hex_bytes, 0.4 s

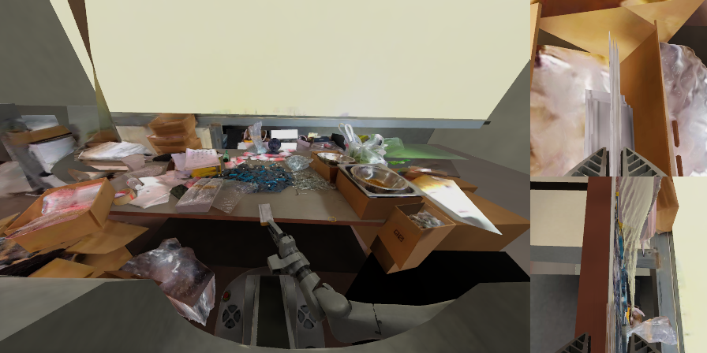R 26 561 497, -44 0 90, 0 -100 0, 26. L -557 654 242, -41 83 38, 24 -30 92, 8. Base. Camera 564, 0 51 86, 100 0 0

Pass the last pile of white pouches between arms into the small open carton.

7FC81B8E97F680D7FAFAE71680E9CB7FE802800FA5800800800
